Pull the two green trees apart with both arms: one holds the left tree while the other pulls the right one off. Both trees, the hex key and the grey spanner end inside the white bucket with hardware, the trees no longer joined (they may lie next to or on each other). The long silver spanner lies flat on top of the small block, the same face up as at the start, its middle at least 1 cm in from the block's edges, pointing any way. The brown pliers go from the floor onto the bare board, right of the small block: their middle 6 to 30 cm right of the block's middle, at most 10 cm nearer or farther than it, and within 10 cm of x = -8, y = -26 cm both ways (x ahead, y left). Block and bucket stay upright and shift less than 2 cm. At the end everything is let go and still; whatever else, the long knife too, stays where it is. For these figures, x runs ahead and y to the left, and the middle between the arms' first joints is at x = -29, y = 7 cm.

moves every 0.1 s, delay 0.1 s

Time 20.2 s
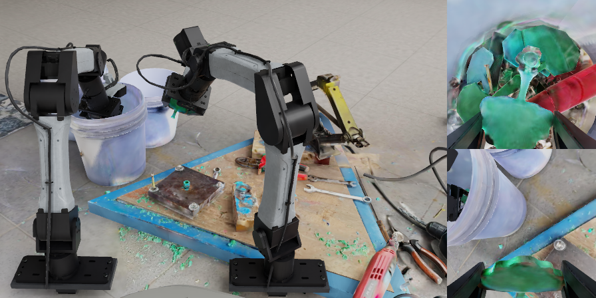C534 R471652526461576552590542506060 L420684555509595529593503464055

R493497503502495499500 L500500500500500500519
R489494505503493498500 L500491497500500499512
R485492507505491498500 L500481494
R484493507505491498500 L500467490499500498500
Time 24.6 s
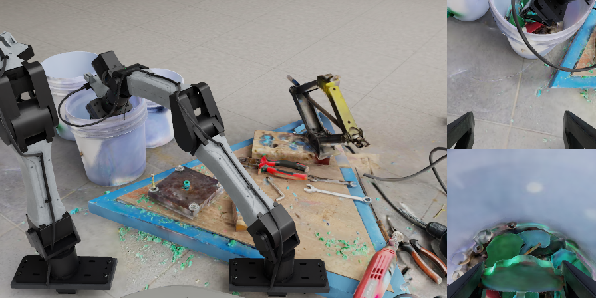C534 R415679559455574550572497570060 L385635508526583549589499455073

R491517504
R492511504
R492506504
R492506504
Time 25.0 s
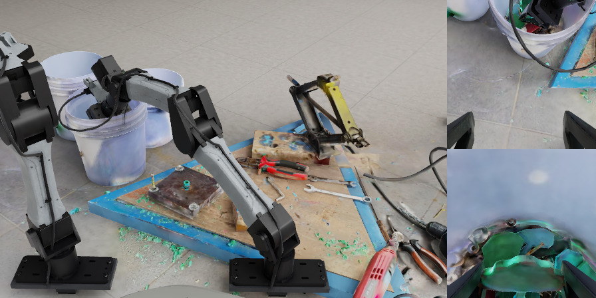C534 R415682559455575549572497570060 L385635508526583549589499455073

R493506503
R493508503
R494509501
R496507500
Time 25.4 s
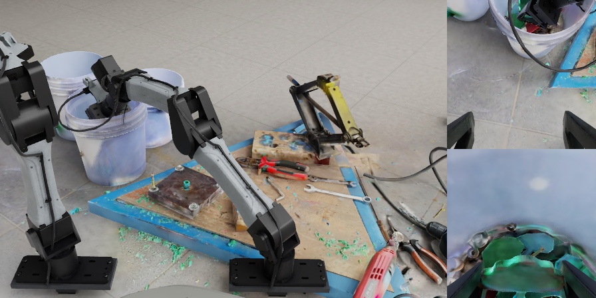C534 R414683560455574550571496570060 L385635508526583549589499455073

R497502500
R498502498
R499502499
R500502499
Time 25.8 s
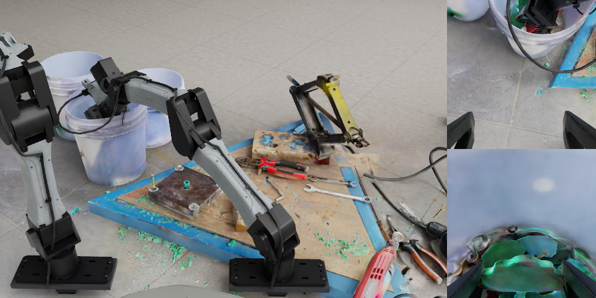C534 R413683560454573551570495571060 L384635508526583549589499455073

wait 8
R500501499499500499515
R501501499499500499515
R501501499499500499510
R502499498
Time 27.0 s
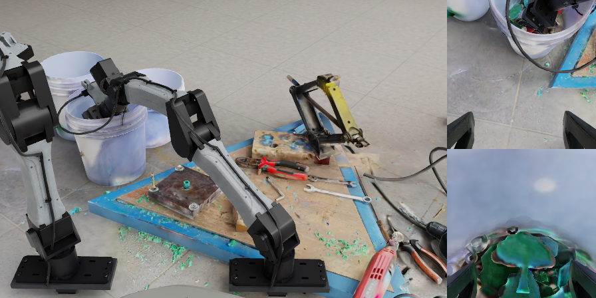C534 R413684561454573550570495571074 L384635508526583549589499455073

R501497499
R501496500
R504486497
R506475494501501502500
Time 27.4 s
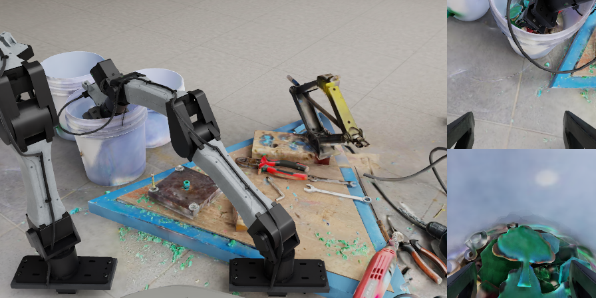C534 R413685560455574549570496571074 L384635508526583549589499455073

R512457490501501503500
R516436487502501504500
R517414487504502507500
R513426491504502507500
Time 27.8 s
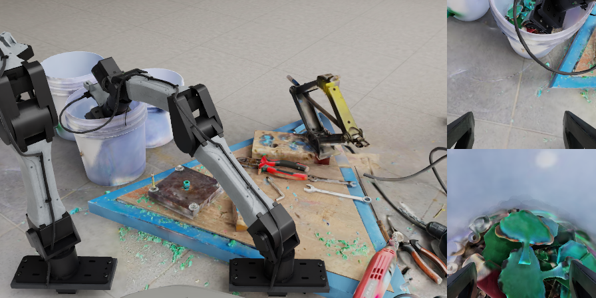C534 R416681557456576548570496571074 L384635508526583549589499455073

R516433489503502506500
R521447487500503504500
R526449484498503503500
R534451483498503503500
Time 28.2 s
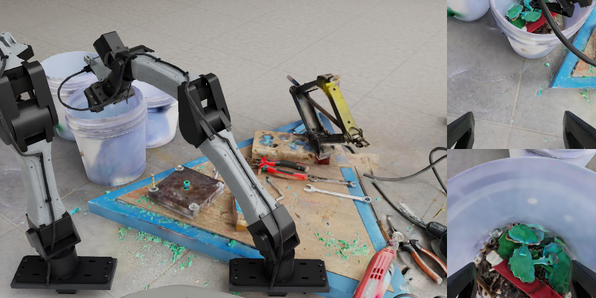C534 R419662553452572550570497571074 L384635508526583549589499455073

R539451483499503505500
R547462485499504505500
R550471490500505505500
R547478494501505506500
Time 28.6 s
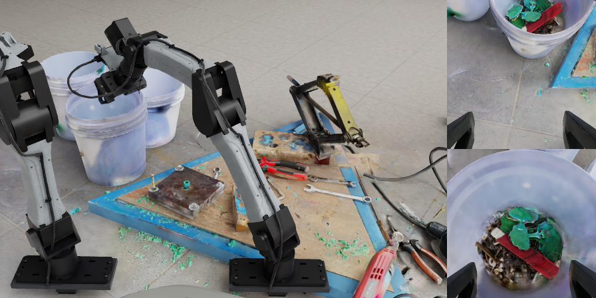C534 R430653546453574548571500570074 L384635508526583549589499455073

R544482495502505507500
R542484495503504507500
R542483494503504507500
R541483495503504507500
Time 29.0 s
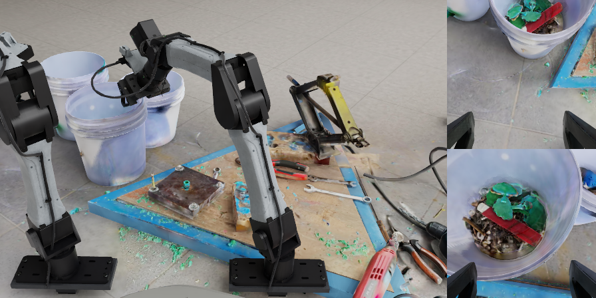C534 R443654543455576547574502567074 L384635508526583549589499455073

R541485494503503506500
R541490493502503504500
R541496492501503502500
R540500491500503501495
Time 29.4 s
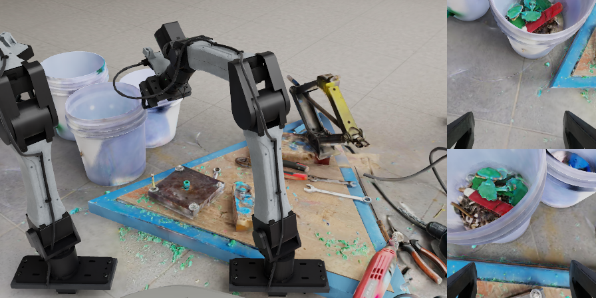C534 R459655539456576547578506563074 L384635508526583549589499455073

R540503490499503500495
R540506489499503499493
R540508488498503498495
R540511487497503497494
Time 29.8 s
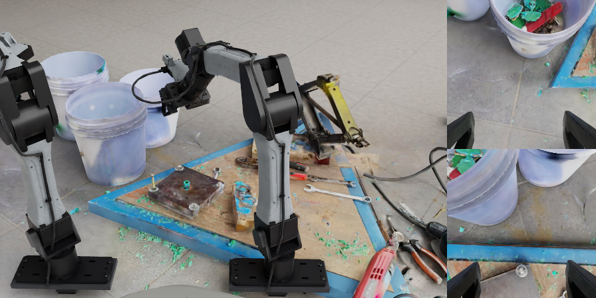C534 R471659536460579546581507559067 L384635508526583549589499455073

R540512486496504496500
R541515484496504496494
R541516483495504495500
R542516483495503495495
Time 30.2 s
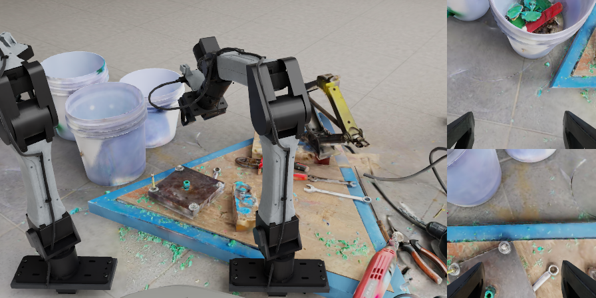C534 R483665532465584543584507554060 L384635508526583549589499455073

R541516484495503495500
R541517482494503495495
R541518481494503495500
R540518481494503495494
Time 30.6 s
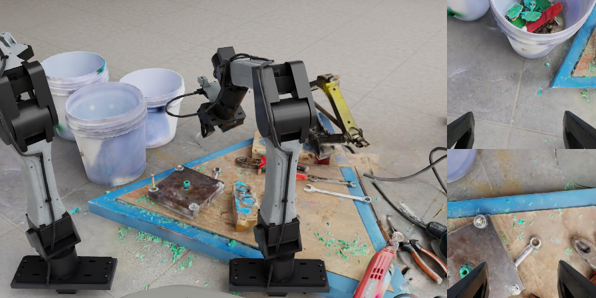C534 R495672528472588538587506549055 L384635508526583549589499455073

R541518481494503495500
R540518481494503495494
R540518481494503495500
R540518481494503495495
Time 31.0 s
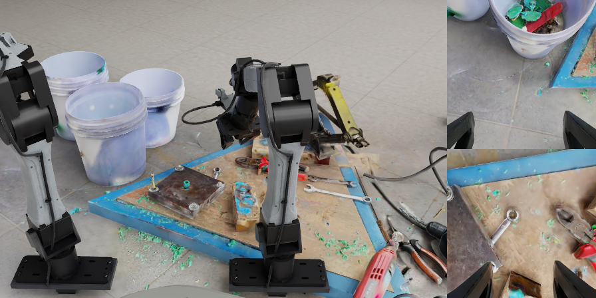C534 R507679524478592533589506544048 L384635508526583549589499455073

R540519481494503494500
R541519480494503494494
R540519480494503493500
R530513484495502494500
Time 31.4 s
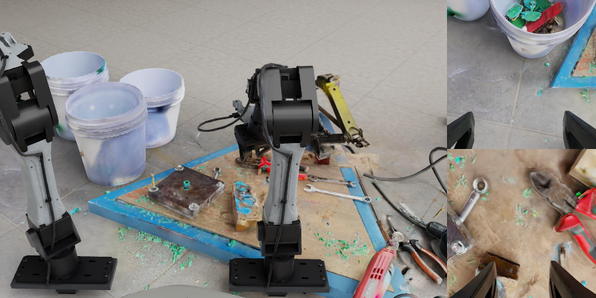C534 R519686519483595527592505540041 L384635508526583549589499455073

R526512485496501495500
R523512486496501495500
R524514485495501496500
R522512487496501496500
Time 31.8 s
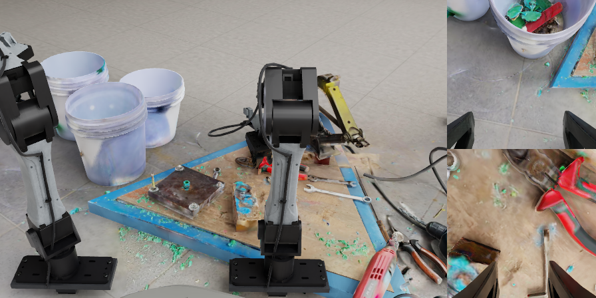C534 R526689516487596524593503537040 L384635508526583549589499455073

R515509490496501497500
R513510490496501497495
R512510490496501497495
R513510489496501497500
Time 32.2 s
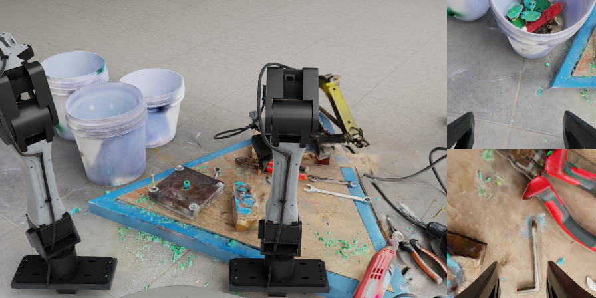C534 R530690515489597523593502537037 L384635508526583549589499455073

R513511489496501497500
R513511489496501497500
R513511490496501497500
R511509491497501498500
